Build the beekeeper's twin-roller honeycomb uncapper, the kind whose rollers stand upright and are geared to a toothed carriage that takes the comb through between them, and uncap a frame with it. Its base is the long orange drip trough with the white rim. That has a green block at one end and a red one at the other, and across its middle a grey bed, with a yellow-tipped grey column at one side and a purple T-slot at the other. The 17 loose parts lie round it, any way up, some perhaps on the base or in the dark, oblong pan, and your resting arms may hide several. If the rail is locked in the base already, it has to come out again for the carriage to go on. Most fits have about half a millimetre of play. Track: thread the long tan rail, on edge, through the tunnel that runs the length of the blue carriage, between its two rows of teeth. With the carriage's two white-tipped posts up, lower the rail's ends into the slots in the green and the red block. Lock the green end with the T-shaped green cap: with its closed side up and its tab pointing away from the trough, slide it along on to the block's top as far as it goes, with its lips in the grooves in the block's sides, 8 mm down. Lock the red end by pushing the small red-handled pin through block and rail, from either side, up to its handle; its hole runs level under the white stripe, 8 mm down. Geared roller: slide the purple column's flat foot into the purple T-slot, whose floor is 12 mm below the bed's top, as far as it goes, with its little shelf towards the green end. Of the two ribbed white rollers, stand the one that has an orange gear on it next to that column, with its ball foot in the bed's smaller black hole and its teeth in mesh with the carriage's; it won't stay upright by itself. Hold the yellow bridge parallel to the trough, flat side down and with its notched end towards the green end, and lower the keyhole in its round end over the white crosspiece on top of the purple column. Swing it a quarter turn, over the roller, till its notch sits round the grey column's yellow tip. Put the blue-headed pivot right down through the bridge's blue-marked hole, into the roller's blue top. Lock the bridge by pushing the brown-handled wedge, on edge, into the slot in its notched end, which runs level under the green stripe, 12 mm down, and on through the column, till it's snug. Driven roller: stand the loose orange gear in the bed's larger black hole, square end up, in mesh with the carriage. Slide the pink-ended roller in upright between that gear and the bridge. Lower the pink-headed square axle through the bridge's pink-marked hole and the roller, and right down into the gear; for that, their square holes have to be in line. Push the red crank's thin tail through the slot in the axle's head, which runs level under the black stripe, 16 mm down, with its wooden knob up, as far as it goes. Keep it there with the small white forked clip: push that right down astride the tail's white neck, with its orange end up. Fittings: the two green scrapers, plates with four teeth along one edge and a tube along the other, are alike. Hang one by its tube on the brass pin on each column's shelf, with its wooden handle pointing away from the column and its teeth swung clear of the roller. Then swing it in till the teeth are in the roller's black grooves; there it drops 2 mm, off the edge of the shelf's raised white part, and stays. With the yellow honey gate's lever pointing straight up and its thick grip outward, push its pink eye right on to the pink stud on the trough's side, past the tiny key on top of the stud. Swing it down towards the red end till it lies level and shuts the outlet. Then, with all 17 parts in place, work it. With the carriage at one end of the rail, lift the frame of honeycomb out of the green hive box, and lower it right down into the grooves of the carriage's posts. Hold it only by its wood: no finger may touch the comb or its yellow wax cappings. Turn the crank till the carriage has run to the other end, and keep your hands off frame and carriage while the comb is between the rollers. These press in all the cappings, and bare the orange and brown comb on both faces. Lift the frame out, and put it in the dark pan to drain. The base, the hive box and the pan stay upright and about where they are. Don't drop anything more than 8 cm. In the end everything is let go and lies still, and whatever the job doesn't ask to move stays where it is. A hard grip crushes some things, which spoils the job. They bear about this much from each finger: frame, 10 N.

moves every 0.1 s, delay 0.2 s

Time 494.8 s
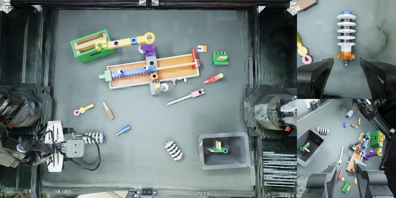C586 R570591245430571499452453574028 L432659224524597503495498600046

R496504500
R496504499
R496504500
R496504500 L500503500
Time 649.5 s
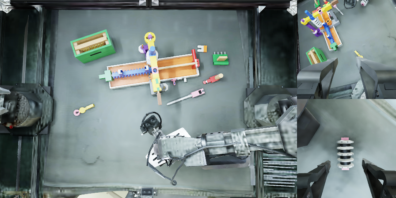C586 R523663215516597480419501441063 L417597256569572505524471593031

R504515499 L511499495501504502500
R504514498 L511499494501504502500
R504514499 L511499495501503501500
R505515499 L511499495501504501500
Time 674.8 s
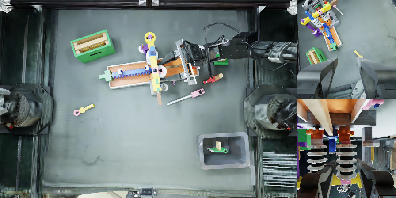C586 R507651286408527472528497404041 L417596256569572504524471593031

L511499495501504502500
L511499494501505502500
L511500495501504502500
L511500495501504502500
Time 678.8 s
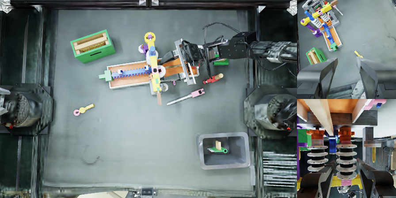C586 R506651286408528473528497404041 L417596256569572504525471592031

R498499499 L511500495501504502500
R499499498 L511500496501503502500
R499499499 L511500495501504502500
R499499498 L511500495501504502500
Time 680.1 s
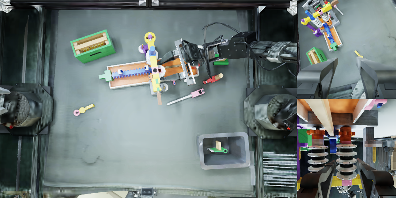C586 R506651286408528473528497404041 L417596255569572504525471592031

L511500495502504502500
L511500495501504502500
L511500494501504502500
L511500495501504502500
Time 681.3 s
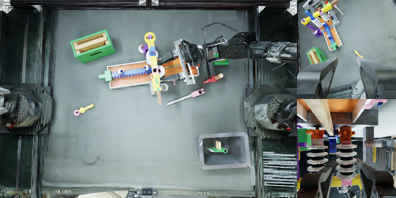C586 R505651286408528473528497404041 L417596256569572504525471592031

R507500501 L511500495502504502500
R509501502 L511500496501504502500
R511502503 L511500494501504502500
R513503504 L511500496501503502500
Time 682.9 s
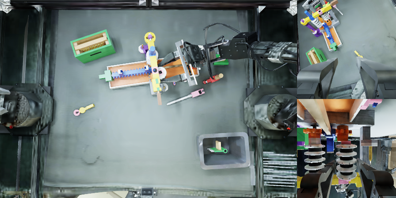C586 R507651285408527471530498405041 L417596255569572504525471592031

R508503507 L511500495501504502500
R508503507 L511500496502504502500
R508503507 L511500496502504502500
R508503506 L511500495501504502500
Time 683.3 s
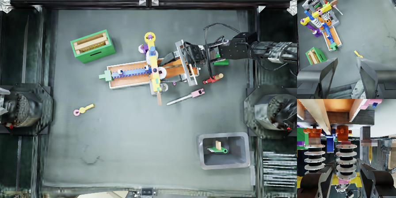C586 R507651285408527471530498405041 L417596255569572504525471592031

R508503506 L511500494501504502500
R506502505 L511500494501504502500
R506501505 L511500494501504502500
R505502505 L511500494501504502500
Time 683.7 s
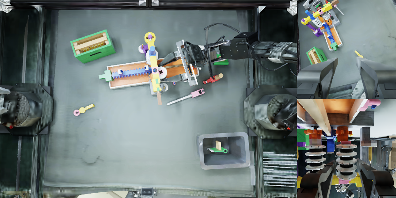C586 R507651285408527471529498404041 L417596256569572505524471593031

R505502505 L511500494501504502500
R505502505 L511500494501504502500
R505502505 L511500494501505502500
R505501505 L511500494501505502500
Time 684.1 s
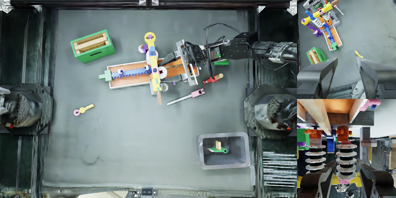C586 R507651285408527471529498404041 L417596256569572505524471593031

R505501504 L511500495501503502500
R503501503 L511500496501503502500
R502501502 L511500493501505502500
R502501501 L511500494501505502500
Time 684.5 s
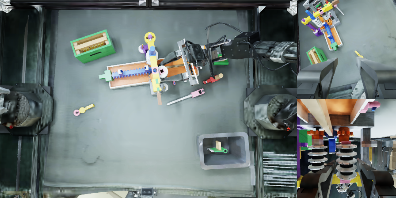C586 R508651286408528472528498404041 L417596256569572504524471592031

R502501501 L511500495502504502500
R502501501 L511500496501503502500
R502501501 L511500494501504502500
R502501501 L511500494501504502500
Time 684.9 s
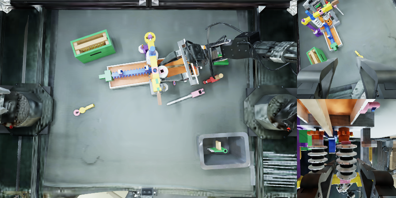C586 R508651286408528472528498404041 L417596256569572504524471592031

R501500502 L511500494501504502500
L511500494501505502500
L511500494501505502500
L511500495501503502500
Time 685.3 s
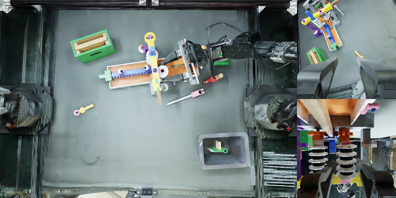C586 R509651286408528473528498404041 L417596255570572504525471592031

L511500496501503502500
L511500494501505502500
L511500494501504502500
L511500496501503502500
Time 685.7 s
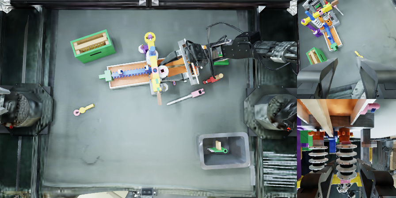C586 R509651286408528473528497404041 L417596255570572504525471592031

L511500495502504502500
L511500494501504502500
L510500493501505502500
L510500494501504502500
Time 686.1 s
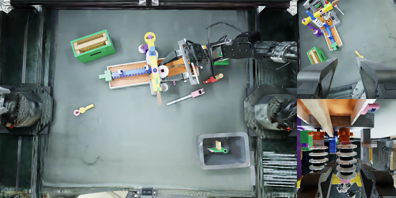C586 R509651286408528473528497404041 L418596256570572505524471592031

L510500495501504502500
L510500495501504502500
L510500495502504502500
L511500495501504502500
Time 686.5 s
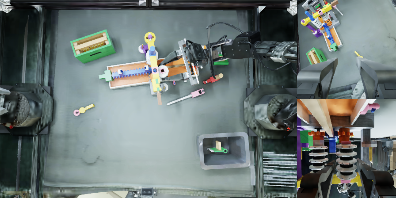C586 R509651286408528473528497404041 L417596255570572504525471592031

L511500494501505502500
L511500495501504502500
L511500496501503502500
L511500495501504502500
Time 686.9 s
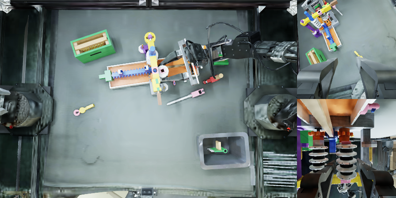C586 R509651286408528473528497404041 L417596255569572504525471592031

L511500495501504502500
L511500495501504502500
L511500495501504502500
L511500495501504502500
L511500495501504502500
L509499495501504501500
L506499496501503501500
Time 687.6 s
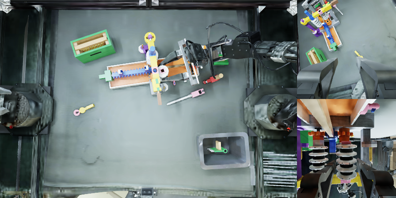C586 R509651286408528473528497404041 L419597255569573504526471592031

L503499498
R502498501500500503490 L502498499
R504497501499499506490
R503498500499499505490
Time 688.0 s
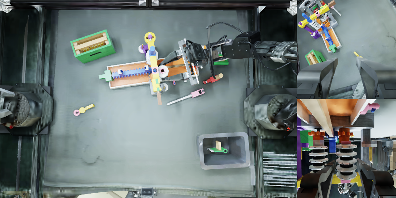C586 R509651286408527473528498404041 L420597254568573503528470591031

R502504499
R499507497
R497507497
R498506497
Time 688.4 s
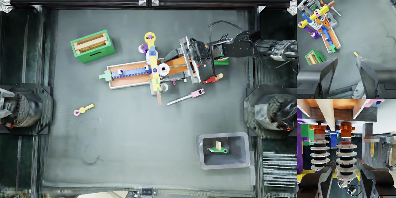C586 R509649287407522472528499404041 L420596254568573502528470591031

R499506497
R498505497
R498505497
R499505496
R499505496
R498505496
R498505496
R499506496
R499505497
R499505497
R499505497
R499505497
R499505497
R499504497
R499502497
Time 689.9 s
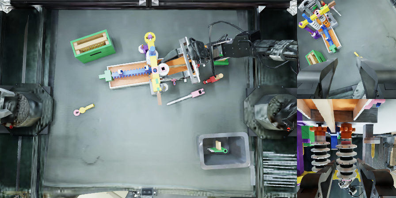C586 R508650287407522472528498404041 L420596254568573503528470591031

R499502498
R499502498
R499502499
R499502499
R499502499
R499502499
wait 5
R499500499
R497500499
R496500499
R496500499
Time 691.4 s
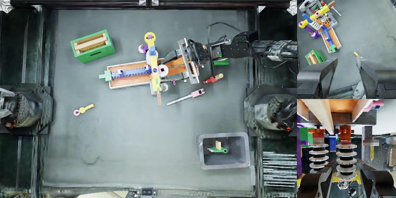C586 R508651287407523472528498404041 L420596254568573503528470591031

R497500500
hold
hold
hold
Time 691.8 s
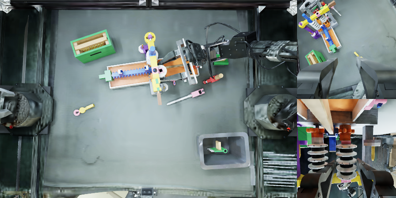C586 R507651286407523472529498404041 L420596254568573503528470591031

hold
R499499500
R497499500
R497499500
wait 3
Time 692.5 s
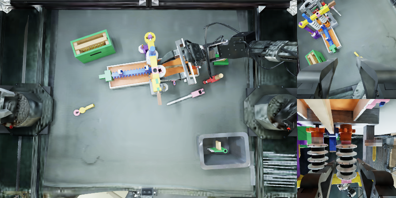C586 R506650286407523472529499404041 L420596254568573503528470591031

R498500500
R497500500
R497500499
hold
hold
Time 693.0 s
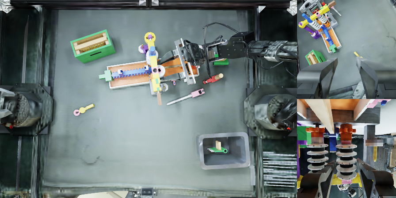C586 R505651286407523472529498404041 L420596254568573503528470591031

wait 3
R499500500
R498500500
R497500499500500499490
R497500500
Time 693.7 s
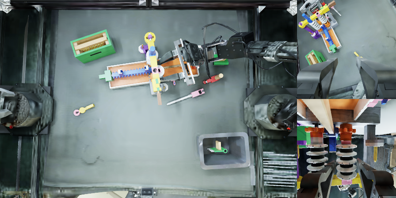C586 R504651286407523472529498404041 L420596254568573503528470591031

hold
hold
hold
hold
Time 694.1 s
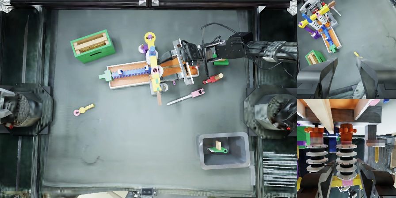C586 R504651286407524472528498404041 L420596254568573503528470591031

R499499499
R497499498
R497499498
R498499499
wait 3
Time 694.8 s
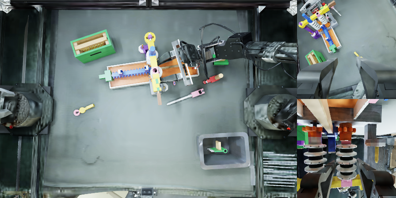C586 R503651286407524472529498404041 L420596254568573503528470591031

R498499501
R496498501
R497499501
R498499501
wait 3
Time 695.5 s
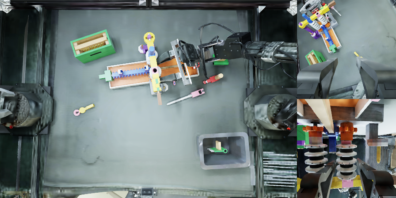C586 R502650286407524472528498404041 L420596254568573503528470591031

hold
R499499500
hold
hold
hold
hold
R499500499
R498500499
R498501498
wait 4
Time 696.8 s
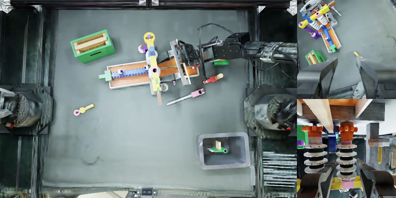C586 R501651286407524472528498404041 L420596254568573503528470591031

hold
R501500499501500500514
R501500499501500500505
hold
R502501503
R502501504
R502501502
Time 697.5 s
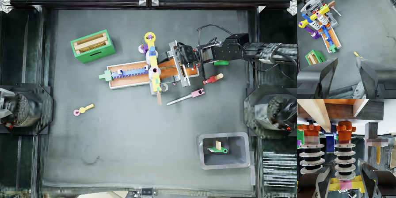C586 R501650285407523471529498404046 L420596254568573503528470591031

R502501502
R502501502
R502501502
R502501502
R502501502
R502501502
R501501501
R501501501
R502500502
hold
hold
hold
R501500501
R501500502
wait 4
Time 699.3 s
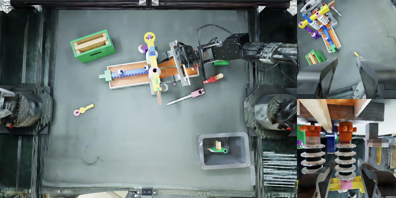C586 R501651285407524472529499404046 L420596254568573503528470591031

hold
R515497504
R529493508
R524493507
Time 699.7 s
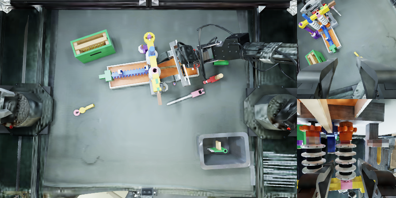C586 R502651286407524472529499404046 L420596254568573503528470591031

R526495496498497498500
R531496485498494494500
R530496484498493494500
R529500480499492491500
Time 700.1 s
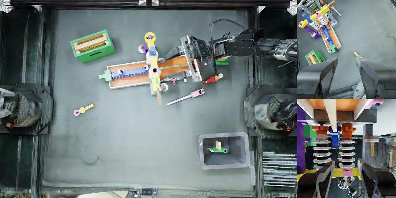C586 R513648287408526470530497405046 L420596254568573503528470591031

R529504471498490487500
R521505475499492489500
R523509476501492487500
R527512473501492483500
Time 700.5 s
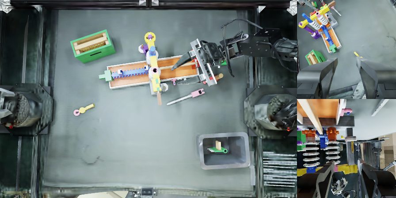C586 R522647281415536463537492408046 L420596254568573503528470591031

R520510479501494487500
R522511482503494487500
R527515480504494483500
R532517481506495481500
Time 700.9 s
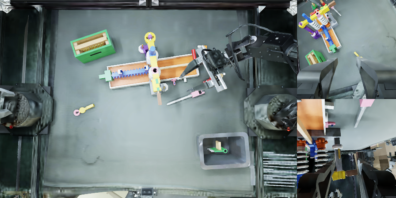C586 R530650275424550459541488409046 L420596254568573503528470591031

R533519483508496480500
R533519490510498481500
R532518494512499482500
R521513496509499488500
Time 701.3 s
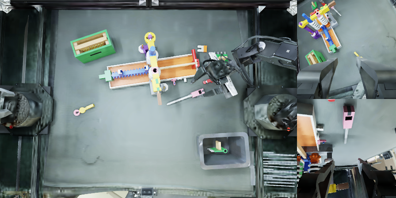C586 R542654272439570463539487409046 L420596254568573503528470591031

R517513499509499490500
R516514502509501490500
R515513503509501491500
R508514500507500493500
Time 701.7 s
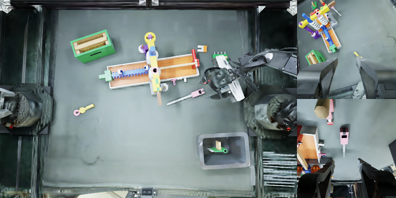C586 R550657273448581474536493407046 L420596254568573503528470591031

R502515499505500495500
R500515497504500497500
R499514497502500497500
R500512497501499497500
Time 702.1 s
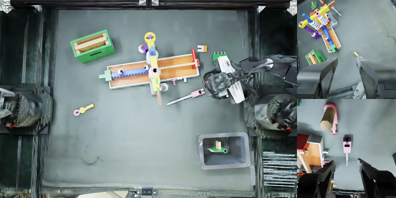C586 R551659274451586482534500406046 L420596254568573503528470591031

R499512495
R498512495
R497513494
R498510494
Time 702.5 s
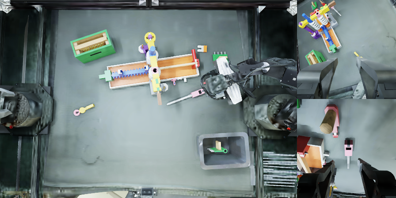C586 R551662274452586484533501406046 L420596254568573503528470591031

R500508494
R501506495
R501506495
R500506495
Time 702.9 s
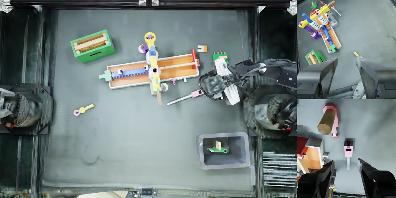C586 R550663274452586484533501405046 L420596254568573503528470591031

R500506495
R500506495
R500505495
R501506494
R501506495
R500505495
R500505495
R500505495
R500505495
R500505495
R500504497
R500503498
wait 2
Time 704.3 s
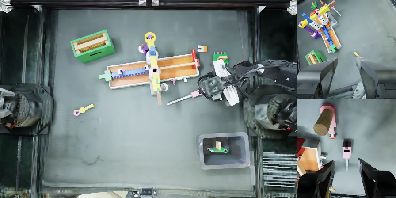C586 R550664273454587483534499406046 L420596254568573503528470591031

hold
R499503499
R498506499
R498505498
R498506498
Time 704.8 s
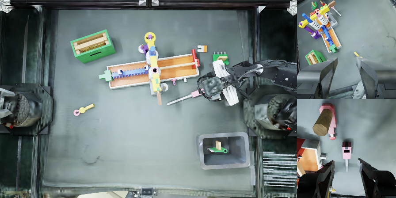C586 R550665273454587483534499406046 L420596254568573503528470591031

R497507498
R498506499
R498506498
R497507498
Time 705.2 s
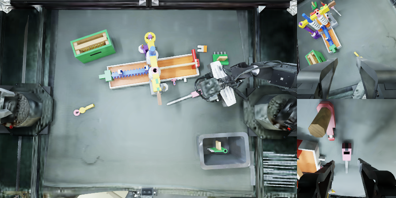C586 R549667273454587483534499406046 L420596254568573503528470591031

R498506498
R498506499
R497506498
R498505498
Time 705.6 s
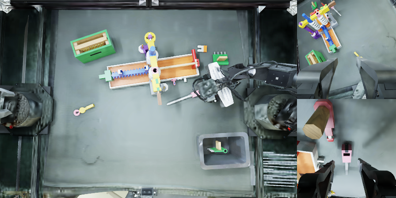C586 R548669272454587483534499406046 L420596254568573503528470591031

R498506498
R497507498
R497506498
R497506498
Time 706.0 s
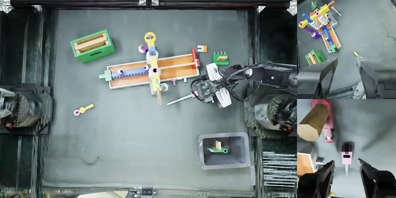C586 R547671272454587483534499406046 L420596254568573503528470591031

R497507499
R497506498
R498504499
R499503499
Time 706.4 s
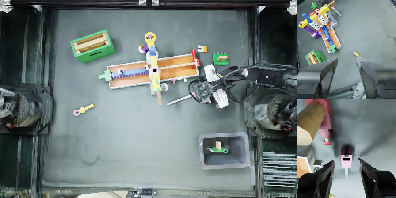C586 R546674271454587483534499406046 L420596254568573503528470591031

R499504499
R499504499
R500505499
R501506499
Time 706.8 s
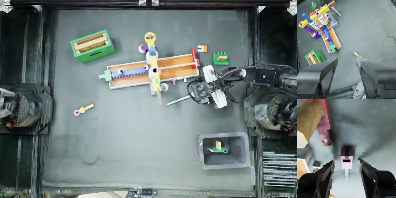C586 R545674271453587483533499406046 L420596254568573503528470591031

R500500500500500500500
R500500500
hold
hold
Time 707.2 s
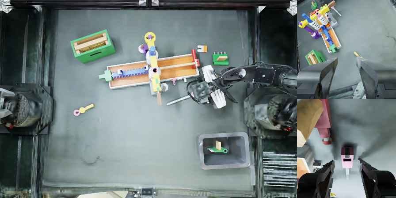C586 R544674271452586483533499406046 L420596254568573503528470591031

hold
R501500499
R503500499500498498500
R503501499
hold
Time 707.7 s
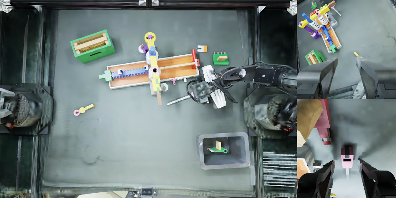C586 R544674271453587483533499405046 L420596254568573503528470591031

hold
hold
R501500500501499500460
R501500500501499500460
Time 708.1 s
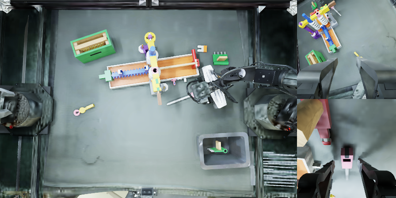C586 R545674271454587482534499406046 L420596254568573503528470591031

R501500501501500500469
R501500501500500500481
R501500500500500500481
R501500500500500500481
